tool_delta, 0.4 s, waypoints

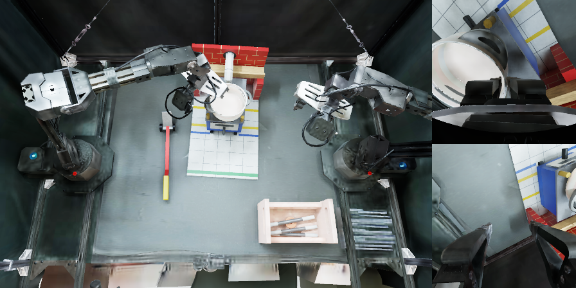R 260 725 349, -22 97 10, -90 -24 36, 51. L 7 790 451, 27 96 11, -75 14 65, 5. Camera 965, 1 95 33, 100 -1 0

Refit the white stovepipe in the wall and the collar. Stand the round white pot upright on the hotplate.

R500501502500499499501 L500501501500500500495
